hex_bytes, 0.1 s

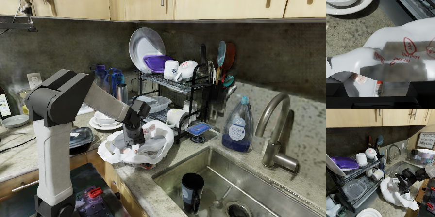R -109 493 674, -10 75 66, 97 -8 24, 32. Camera 553, 1 41 91, 100 -3 0

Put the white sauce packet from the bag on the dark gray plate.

7FA80181A800800800943
